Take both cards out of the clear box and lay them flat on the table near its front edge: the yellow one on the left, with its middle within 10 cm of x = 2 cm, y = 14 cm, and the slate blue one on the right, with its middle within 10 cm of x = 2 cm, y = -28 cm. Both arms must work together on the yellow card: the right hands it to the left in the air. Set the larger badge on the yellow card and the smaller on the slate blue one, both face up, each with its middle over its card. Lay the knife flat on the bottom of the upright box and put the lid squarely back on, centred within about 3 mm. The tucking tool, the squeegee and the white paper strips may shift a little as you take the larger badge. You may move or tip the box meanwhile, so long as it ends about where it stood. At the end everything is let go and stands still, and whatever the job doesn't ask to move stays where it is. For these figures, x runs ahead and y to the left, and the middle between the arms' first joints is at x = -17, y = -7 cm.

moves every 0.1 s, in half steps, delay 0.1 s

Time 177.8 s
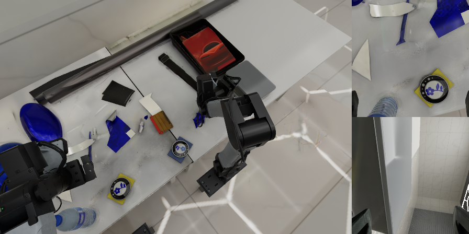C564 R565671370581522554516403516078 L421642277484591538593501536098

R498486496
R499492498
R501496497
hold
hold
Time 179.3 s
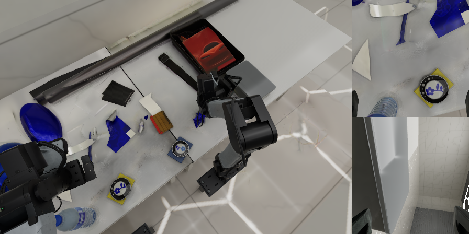C564 R565669370582522554517402514078 L421642277484591538593501536098

done
